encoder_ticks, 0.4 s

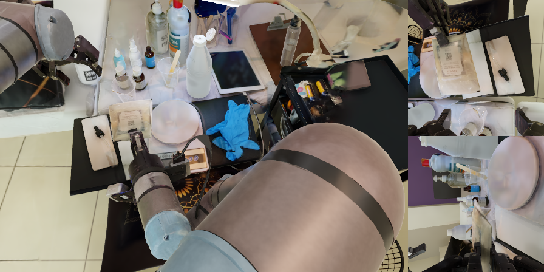R joints 131 -58 132 -232 -111 -76, 425 117 142, 88 30 -36, -37 -3 -93, 14. L joints 78 -80 99 -113 -109 -12, 559 230 213, 0 -34 -94, 1 94 -34, 87. Camera 73 -1 752, 49 -8 -87, -9 -100 4
3543,1388,3554,-587,781,1185,14,2934,1139,3173,766,804,1914,87

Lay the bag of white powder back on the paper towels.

3588,1399,3498,-469,719,1242,4,2934,1139,3173,766,804,1914,87
